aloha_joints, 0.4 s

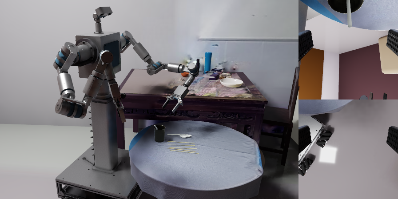R joints 142 -50 -95 -116 66 141 0, 348 -398 351, 22 4 -97, 58 -81 10, 93. L joints -134 -92 108 -47 -61 102 -80, 451 121 221, -39 -67 -63, 86 -50 0, 91. Camera 949 -1612 960, -32 88 -34, 94 34 0
[-2.341, -1.612, 1.890, -0.824, -1.063, 1.777, -1.399, 0.98, 2.475, -0.880, -1.652, -2.029, 1.148, 2.463, -0.001, 0.99]

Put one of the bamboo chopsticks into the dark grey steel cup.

[-2.295, -1.638, 1.993, -0.877, -0.923, 1.744, -1.402, 1.00, 2.475, -0.880, -1.652, -2.029, 1.148, 2.463, -0.001, 0.99]
